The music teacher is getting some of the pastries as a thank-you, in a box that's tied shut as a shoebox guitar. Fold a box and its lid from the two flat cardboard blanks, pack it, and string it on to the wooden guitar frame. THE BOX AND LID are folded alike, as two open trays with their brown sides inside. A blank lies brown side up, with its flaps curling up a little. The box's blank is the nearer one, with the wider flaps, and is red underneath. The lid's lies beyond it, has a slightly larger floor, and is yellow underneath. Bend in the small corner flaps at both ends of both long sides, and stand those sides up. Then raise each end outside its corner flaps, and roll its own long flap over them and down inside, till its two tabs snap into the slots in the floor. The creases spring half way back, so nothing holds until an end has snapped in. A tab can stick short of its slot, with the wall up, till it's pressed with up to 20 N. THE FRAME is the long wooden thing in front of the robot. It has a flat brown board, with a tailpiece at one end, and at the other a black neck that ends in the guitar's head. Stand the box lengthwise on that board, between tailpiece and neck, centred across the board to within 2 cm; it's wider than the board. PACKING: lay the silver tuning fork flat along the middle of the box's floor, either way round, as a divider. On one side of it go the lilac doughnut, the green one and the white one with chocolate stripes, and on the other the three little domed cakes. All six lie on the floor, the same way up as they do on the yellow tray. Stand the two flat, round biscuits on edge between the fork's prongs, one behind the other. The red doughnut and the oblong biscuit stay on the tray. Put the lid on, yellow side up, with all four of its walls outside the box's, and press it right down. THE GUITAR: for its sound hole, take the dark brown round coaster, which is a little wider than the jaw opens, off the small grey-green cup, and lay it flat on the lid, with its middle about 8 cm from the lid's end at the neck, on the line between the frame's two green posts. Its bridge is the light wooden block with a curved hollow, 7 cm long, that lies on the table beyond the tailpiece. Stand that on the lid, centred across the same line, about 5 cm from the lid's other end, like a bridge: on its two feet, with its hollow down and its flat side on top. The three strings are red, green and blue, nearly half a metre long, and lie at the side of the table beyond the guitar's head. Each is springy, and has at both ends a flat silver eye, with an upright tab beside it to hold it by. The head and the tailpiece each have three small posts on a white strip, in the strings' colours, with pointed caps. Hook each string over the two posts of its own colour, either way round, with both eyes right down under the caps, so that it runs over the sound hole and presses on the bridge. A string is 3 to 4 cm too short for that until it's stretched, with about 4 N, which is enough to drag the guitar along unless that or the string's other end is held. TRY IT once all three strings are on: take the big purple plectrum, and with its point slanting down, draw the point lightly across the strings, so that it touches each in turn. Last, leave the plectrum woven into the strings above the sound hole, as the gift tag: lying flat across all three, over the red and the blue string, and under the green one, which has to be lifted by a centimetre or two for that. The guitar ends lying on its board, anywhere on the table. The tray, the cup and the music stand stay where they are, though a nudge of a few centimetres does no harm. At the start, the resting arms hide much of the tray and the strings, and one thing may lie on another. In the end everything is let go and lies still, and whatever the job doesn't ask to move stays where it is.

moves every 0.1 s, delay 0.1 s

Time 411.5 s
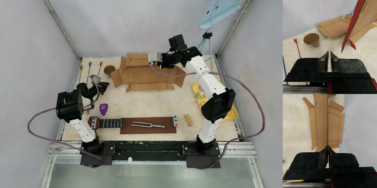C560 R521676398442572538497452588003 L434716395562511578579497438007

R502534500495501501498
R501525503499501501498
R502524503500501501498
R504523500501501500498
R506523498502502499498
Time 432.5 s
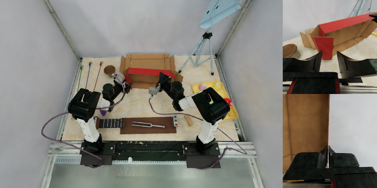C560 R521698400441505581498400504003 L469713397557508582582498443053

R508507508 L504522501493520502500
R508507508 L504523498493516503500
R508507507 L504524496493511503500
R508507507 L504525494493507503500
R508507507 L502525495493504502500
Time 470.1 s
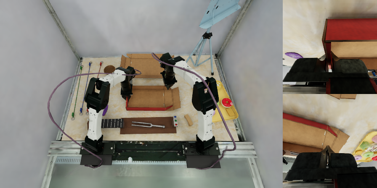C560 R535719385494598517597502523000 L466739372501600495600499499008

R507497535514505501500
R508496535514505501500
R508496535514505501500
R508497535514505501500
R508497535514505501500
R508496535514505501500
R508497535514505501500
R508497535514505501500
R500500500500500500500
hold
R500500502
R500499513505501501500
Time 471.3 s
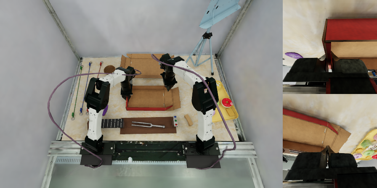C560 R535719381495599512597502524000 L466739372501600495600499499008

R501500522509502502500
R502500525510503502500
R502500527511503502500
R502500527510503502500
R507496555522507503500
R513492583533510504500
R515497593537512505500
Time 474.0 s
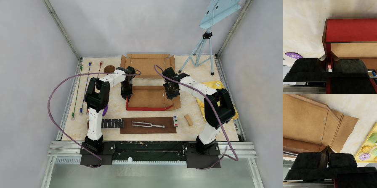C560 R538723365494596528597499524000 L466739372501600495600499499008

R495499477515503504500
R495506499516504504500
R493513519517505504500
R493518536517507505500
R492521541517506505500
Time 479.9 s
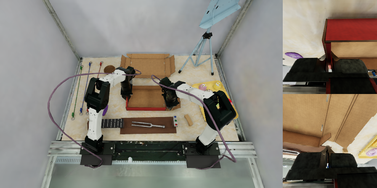C560 R538729354499598520597496525000 L466739372501600495600499499008

R501466527506502503500
R502480540506502503500
R502490549506502503500
R501500538504501502500
R500503538504501502500
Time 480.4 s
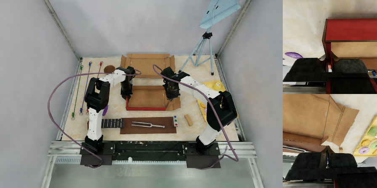C560 R538718364497597525598497522000 L466739372501600495600499499008

R498500543506500503500
R496497540507500504500
R497498545508501504500
R499499548508501504500
R497498542508501504500
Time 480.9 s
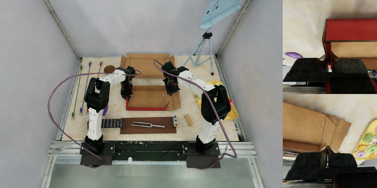C560 R538719375497597526598497520000 L466739372501600495600499499008

R497498544508501504500
R498498540508501503500
R497497543509501504500
R497498534507500503500
R499498531507500503500
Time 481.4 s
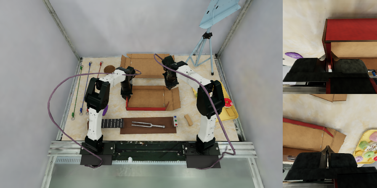C560 R538719386496595530598498518000 L466739372501600495600499499008

R498497530507500503500
R498497529507500503500
R499498527507501503500
R499499525506501503500
R499498525506501503500
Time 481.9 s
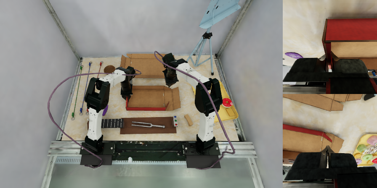C560 R538719392496595531598498518000 L466739372501600495600499499008

R498497526506500503500
R499497525506500503500
R499498521506500502500
R499499517505500502500
R499499515505500502500
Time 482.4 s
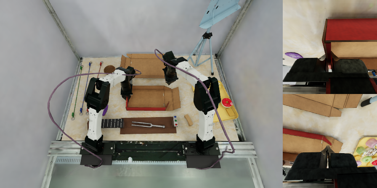C560 R538719396495594533599499517000 L466739372501600495600499499008

R499498515505500502500
R499498514505500502500
R499497514505500502500
R499498514505500502500
R499498514505500502500
R499498514505500502500
R499498514505500502500
R499498514505500502500
R499498514505500502500
R499498512505500502500
R498498509503500501500
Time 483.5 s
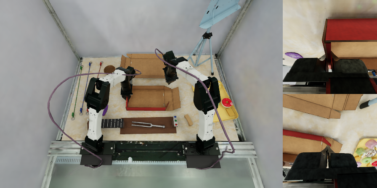C560 R538719397495594535599499517000 L466739372501600495600499499008

R498498505
R498499502
hold
hold
hold
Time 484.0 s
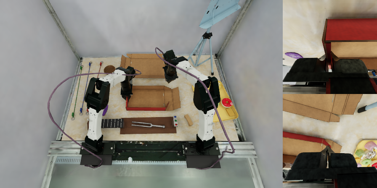C560 R538719400494593537599500517000 L466739372501600495600499499008

hold
R500508499
R500516499
R500523499
R501531496
R502535494
R502535495
R501525489
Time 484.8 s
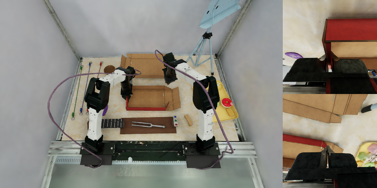C560 R537725400494593537599500517000 L466739372501600495600499499008

R501516482
R499509476
R497500474
R490490476503501501500
R483486477504501502500
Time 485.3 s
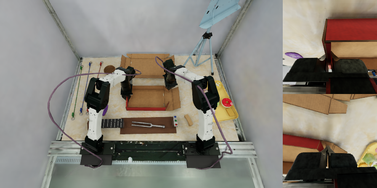C560 R539734394495594533599499517000 L466739372501600495600499499008

R492466489504501501500
R505448499503502501500
R521451495498503507514
R528458488495504514506
R536474473490504520506
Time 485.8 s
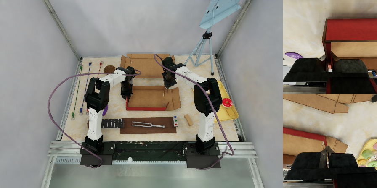C560 R537724393491593535598503518005 L466739372501600495600499499008

R535488464487502522500
R529498456484499524500
R523500455484497526500
R521497456485497527500
R520494456487497528500
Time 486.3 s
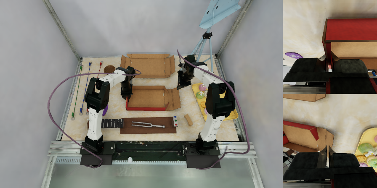C560 R554721386470592524595529507004 L466739372501600495600499499008

R518493457487498528505
R514494459487497528505
R503494466490496522500
R495504470492496517500
R492513474493496513500
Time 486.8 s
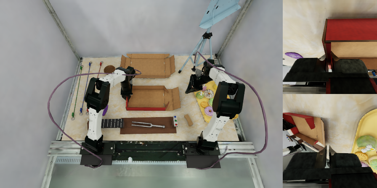C560 R566720378448584517585553500007 L466739372501600495600499499008

R490518476493496510500
R492519481494498508500
R493516486496499506500
R493513489497499505500
R493512490497499505500
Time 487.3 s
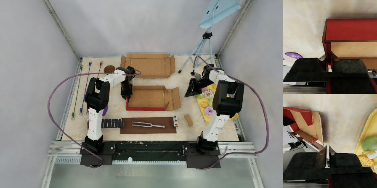C560 R565726374442581512582558501007 L466739372501600495600499499008

R493512489497499505500
R492513488496499505500
R492511487496500505500
R493508488496500505500
R493505487496500504500
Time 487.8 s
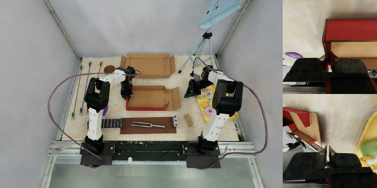C560 R565729375442581512581558501007 L466739372501600495600499499008

R493503488496500504500
R493503487496500504500
R493503487495500504500
R493503486495500505500
R493503486495500505500
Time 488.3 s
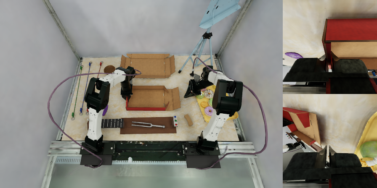C560 R565729375442581513581558502007 L466739372501600495600499499008

R493503486495500505500
R493503486495500504500
R493503486495500504500
R493503486495500504500
R493503486495500504500
R493503486495500504500
R493502488495500504500
R495499492497500503500
R497498496
R498499496
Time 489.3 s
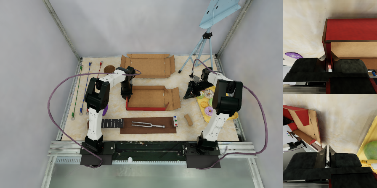C560 R564730373440579511580560501007 L466739372501600495600499499008

R498499496
R498499496
R498499496
R498499496
R498499496
R499499497
R499499498
hold
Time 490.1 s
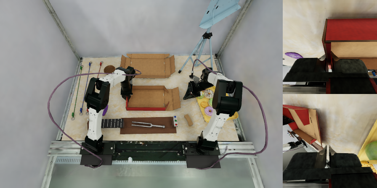C560 R563730372439579510579561500007 L466739372501600495600499499008

hold
R494504499500500501500
R488508499500500502500
R483512500500501503500
R479513504501500503500
R477513507502500504500
R477514508502501504500
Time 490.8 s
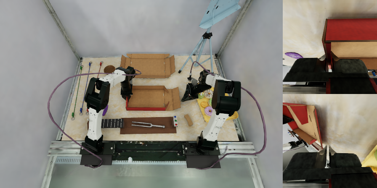C560 R560733370437577508578563499007 L466739372501600495600499499008

R479505508502501503500
R480495508
R482486508
R483480508
R487488508503501500500
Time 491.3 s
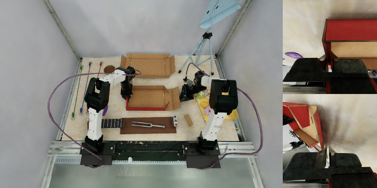C560 R553736370435576507576565498007 L466739372501600495600499499008

R490496509504501500500
R492505510505501500500
R492511510505501501500
R486507508504501503500
R480501508503500505500
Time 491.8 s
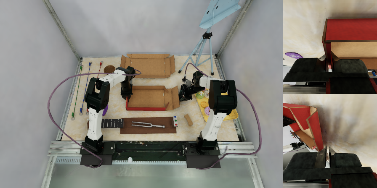C560 R551737370435576508576565498007 L466739372501600495600499499008

R476491507503500506508
R475482507502500507508
R474479506502500505513
R473476506502501504508
R470478508504501502514
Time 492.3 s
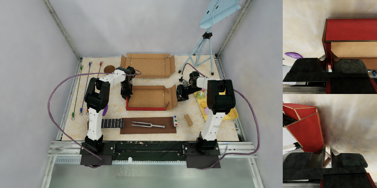C560 R544736370431572507572569497018 L466739372501600495600499499008

R468478510505501502509
R475482511506501502507
R489482511506501502514
R500482510506501502513
R505481510506501503510
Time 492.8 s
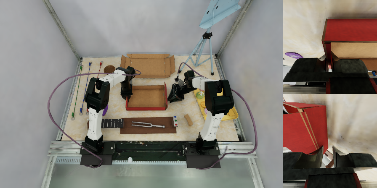C560 R537734370431572506572570496037 L466739372501600494600499499008

R507480510506501503500
R505480509506500503500
R504479509506500504509
R502477509507499505509
R501475510508499506515
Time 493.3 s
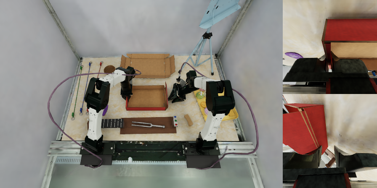C560 R540733369430571506571570494047 L466739372501600494600499499008

R499472510508498507510
R498473511508498506507
R496475511508498505500
R497478512509499504500
R497480512509499503500
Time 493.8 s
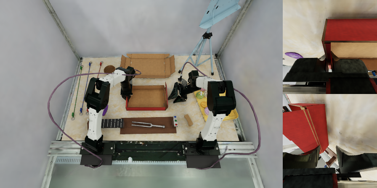C560 R541731369427568506568573493058 L466739372501600494600499499008

R497480512509499503500
R497481512508499503500
R498482511508499502500
R498483511508499502500
R498483512508499502500
R498483511508499502500
R498483511508499502500
R498483511508499502500
R498483512508499502500
R498483511508499502500
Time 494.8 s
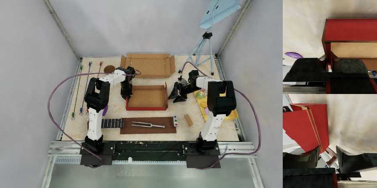C560 R541730369427568507567574494058 L466739372501600494600499499008

R498484511507499502500
R498486511506499502500
R498488510506499501500
R499488510506499501500
R499489510506499501500
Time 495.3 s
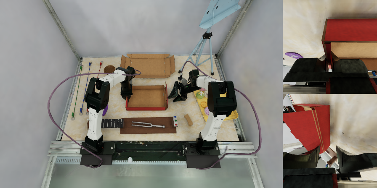C560 R540728370426567507567574495058 L466739372501600494600499499008

R499489510506499501500
R499489510506499501500
R499489510505500501500
R499489510505500501500
R499490509505500501500
R499492507504500500500
R500492507504500500500
R500492507504500500500
R499492507504500500500
R499492507504500500500
R499492507504500500500
R499492507504500500500
R499492507504500500500
R500493506504500500500
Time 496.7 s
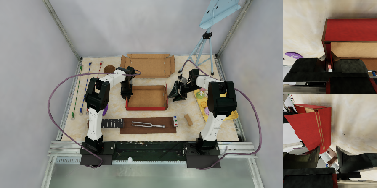C560 R540727371426566509566575497058 L466739372501600494600499499008

R500496504
hold
hold
hold
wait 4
R490503502500500504500
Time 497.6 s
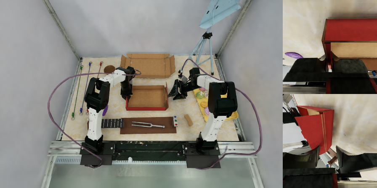C560 R540725372425566510566575499058 L466739372501600494600499499008

R481505503500499508500
R481506502500499508500
R477508498497499506500
R478511494494500503500
R479514491493501501500
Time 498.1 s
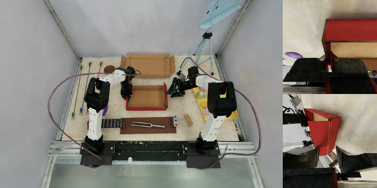C560 R536723375422560514562579505058 L466739372501600494600499499008

R481515490492501501500
R486517490492502493492
R489518491492502486492
R492519492493502483494
R493516493493503480495
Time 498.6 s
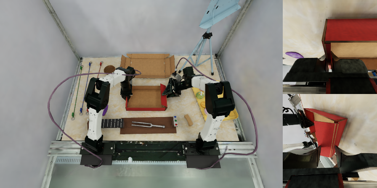C560 R529724375423563513564577505052 L465739372500600494600500499008

R495514495494503477500
R497513495494504478500 L502500501
R500511495495503483500 L502500501
R503510495495503489500 L503500501
R503510494495503492500 L503500500
